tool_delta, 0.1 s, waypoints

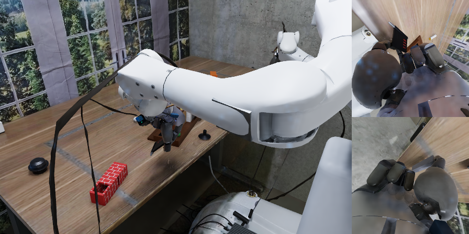R 514 486 1377, 1 100 2, -68 2 -73, 74, tips -79 -119 230, -81 -209 230, -38 -144 129, -10 -143 128, 2 -156 117. L -26 467 676, -29 96 5, 15 0 99, 20, tips -61 149 220, -61 179 222, -30 148 125, -9 148 127, 6 160 114. Camera 550, 0 48 88, 100 0 0

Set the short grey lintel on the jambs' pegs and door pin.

R499499499499500501485t500500500m500500500 L512509491507482482486i500500500
